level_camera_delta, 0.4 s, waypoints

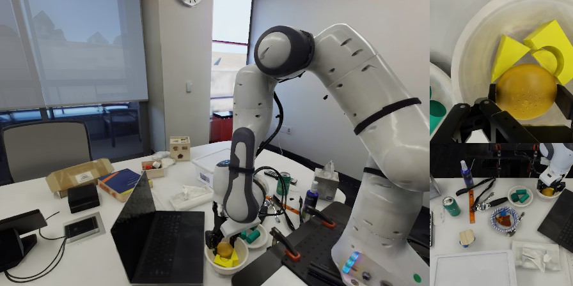R 54 640 576, 3 100 -8, -87 -2 -49, 70. Camera 673, 1 36 93, 100 -3 0

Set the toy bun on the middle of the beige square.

R503479498500500500460
